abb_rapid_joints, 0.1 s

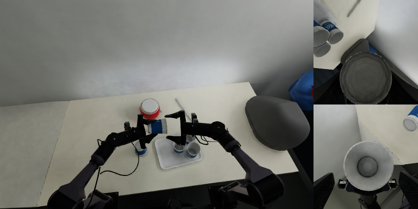R joints 11 76 -53 83 49 31, 273 -33 323, 31 89 -33, -69 -3 -73, 99. L joints -31 72 -55 -64 32 -52, 281 39 309, 46 -79 -42, 69 2 72, 63. Camera -104 32 1067, 56 -2 -83, -5 -100 -2
T_ROB_R: MoveAbsJ [10.7,76.1,-53.5,83.0,48.8,30.5], vmax, fine, tool0;
T_ROB_R: g_MoveTo 98.9;
T_ROB_L: MoveAbsJ [-30.7,71.7,-55.1,-63.8,32.0,-51.7], vmax, fine, tool0;
T_ROB_L: g_MoveTo 63.2;

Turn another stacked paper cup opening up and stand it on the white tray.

T_ROB_R: MoveAbsJ [15.3,80.3,-54.6,86.6,42.9,27.2], vmax, fine, tool0;
T_ROB_R: g_MoveTo 99.8;
T_ROB_L: MoveAbsJ [-30.7,71.7,-55.1,-63.8,32.0,-51.8], vmax, fine, tool0;
T_ROB_L: g_MoveTo 51.3;
